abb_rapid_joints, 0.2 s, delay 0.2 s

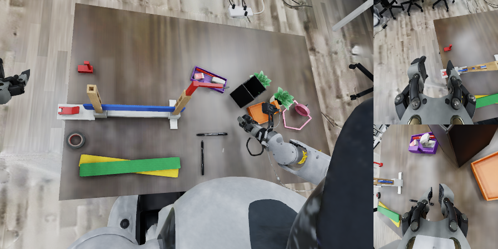R joints -78 -10 38 -116 11 13 -8, 371 -265 65, 71 35 -61, 2 -88 -47, 16. L joints -33 20 35 -108 12 -10 -24, 434 490 270, 82 -16 -56, -19 -98 0, 47. Camera 141 208 875, 24 -26 -94, -6 -96 26
T_ROB_R: MoveAbsJ [-78.2,-10.2,38.0,-116.3,11.1,12.8,-8.3], vmax, fine, tool0;
T_ROB_R: g_MoveTo 15.9;
T_ROB_L: MoveAbsJ [-32.5,20.3,34.9,-108.1,12.0,-10.1,-23.7], vmax, fine, tool0;
T_ROB_L: g_MoveTo 46.9;

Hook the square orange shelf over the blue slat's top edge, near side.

T_ROB_R: MoveAbsJ [-73.0,-6.0,39.2,-114.2,1.2,14.4,8.8], vmax, fine, tool0;
T_ROB_R: g_MoveTo 16.6;
